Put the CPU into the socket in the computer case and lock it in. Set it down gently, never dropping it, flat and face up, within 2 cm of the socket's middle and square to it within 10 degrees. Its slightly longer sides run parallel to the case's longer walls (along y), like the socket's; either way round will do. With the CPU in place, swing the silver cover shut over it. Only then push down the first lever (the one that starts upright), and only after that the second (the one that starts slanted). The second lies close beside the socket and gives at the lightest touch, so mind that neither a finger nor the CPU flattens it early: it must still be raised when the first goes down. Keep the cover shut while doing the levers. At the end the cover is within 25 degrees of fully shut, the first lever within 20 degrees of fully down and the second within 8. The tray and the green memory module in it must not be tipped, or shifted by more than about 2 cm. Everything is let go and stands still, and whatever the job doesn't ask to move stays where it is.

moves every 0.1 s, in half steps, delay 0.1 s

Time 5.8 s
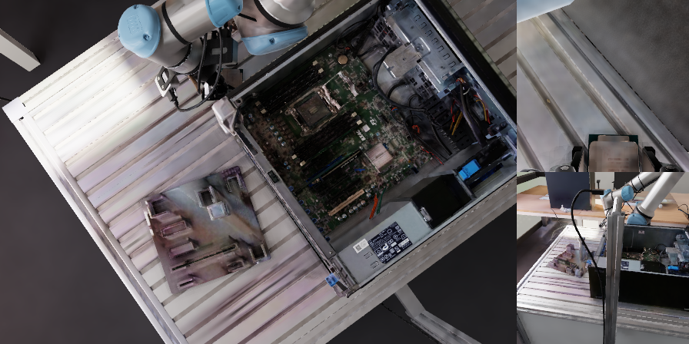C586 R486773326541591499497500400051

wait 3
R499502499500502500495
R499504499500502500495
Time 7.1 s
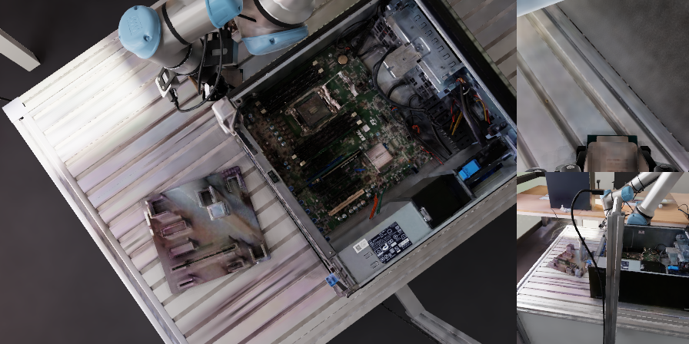C586 R487773326541591499497500400043

R500496500501500501460
R500498500500500500460
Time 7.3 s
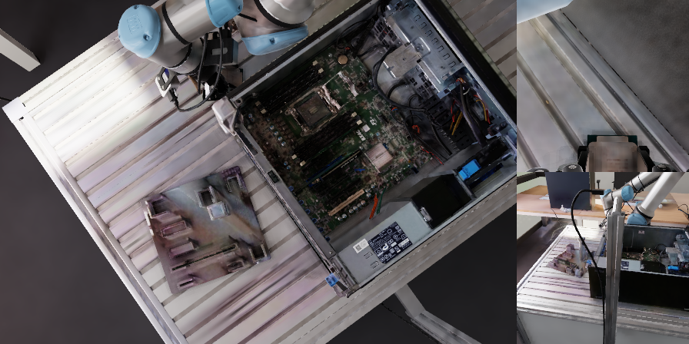C586 R486773326541591499497500400042

R501496501500500500460
hold
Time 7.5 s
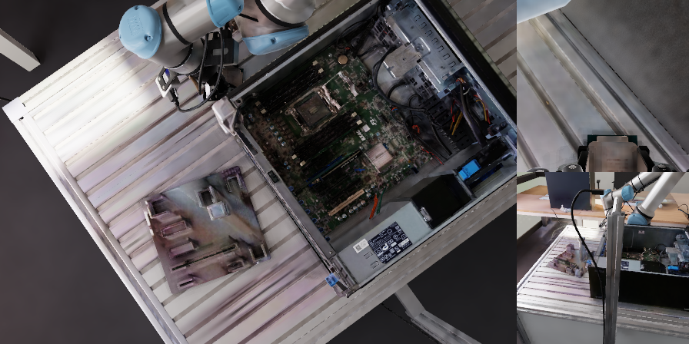C586 R486773326541591499497500400042

hold
hold
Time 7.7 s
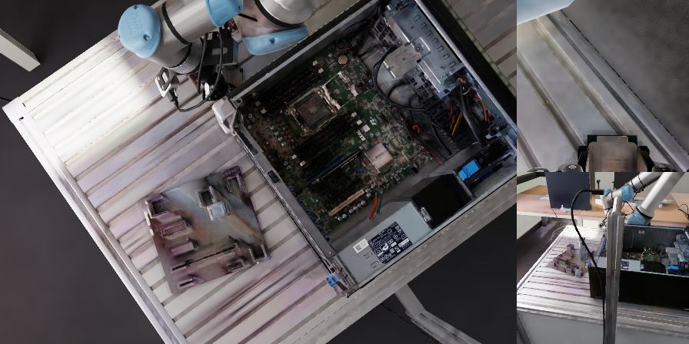C586 R487773326541591499497500400042

R490498496500510500490
R479496493500518500490
R452496485500538500490
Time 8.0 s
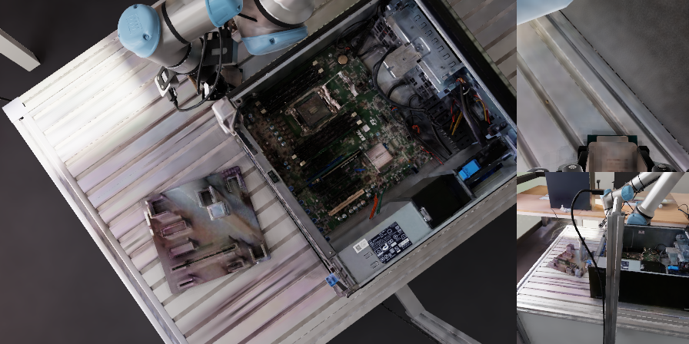C586 R486773326541591497494500400042

R431498480500552500490
R420500477500560500490
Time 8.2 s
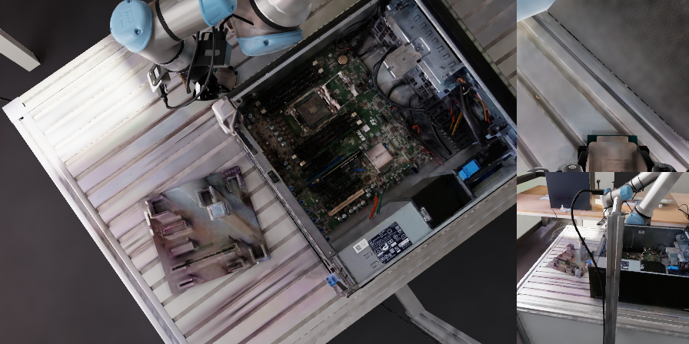C586 R479772324540591490477500403042

R423500477500558500490
R441502482500544500490
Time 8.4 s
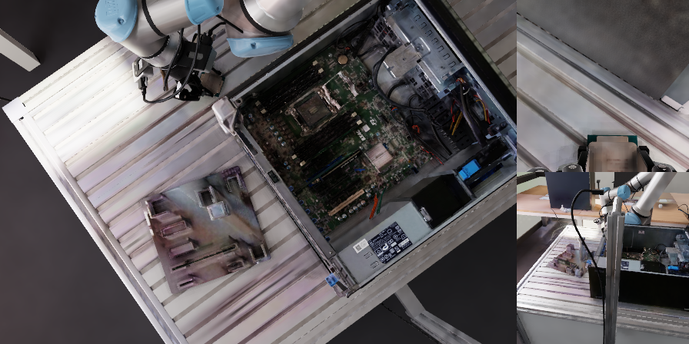C586 R472772322537591483459500409042

R456506486500532500490
R479506493500514500490
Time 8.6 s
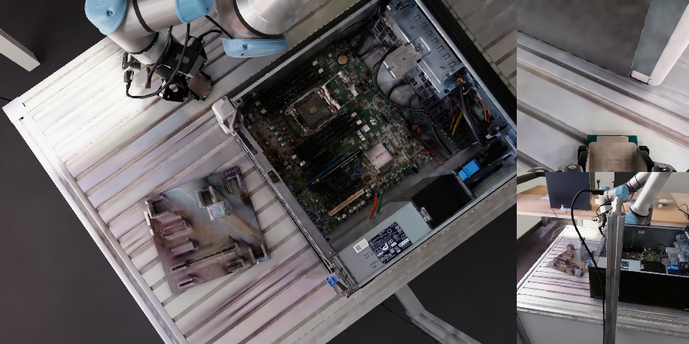C586 R468773320535591479449500414042

R492504497500506500490
R500500500500500500516
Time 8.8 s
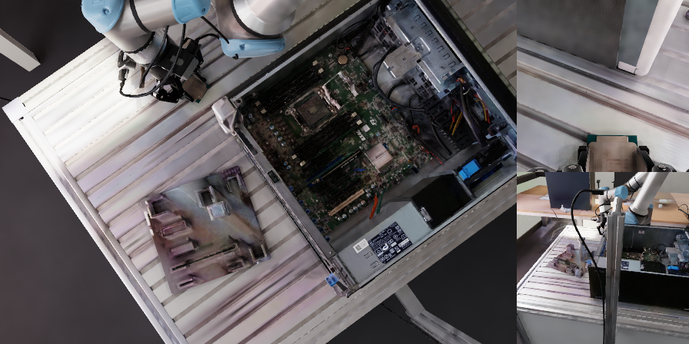C586 R467773320535591478447500415042

R500500500500500500516
R500500500500500500516
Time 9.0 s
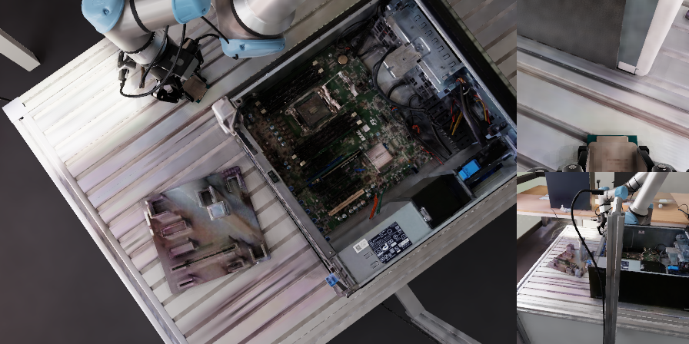C586 R467773320534591478447500415047

R500500500500500500511
hold
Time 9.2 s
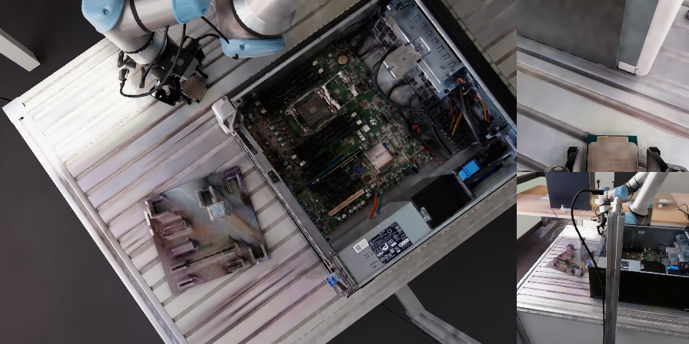C586 R467773320535591478447500415058

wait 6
R500488500500496500500
R500476500500492500500
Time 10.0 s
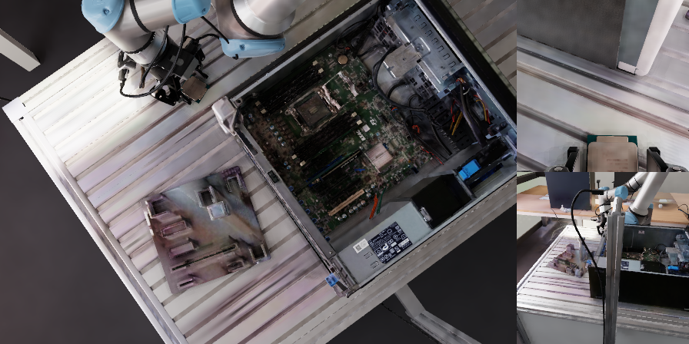C586 R467773320535591478447500415058

R499466499499464504500
R496468496498438507500
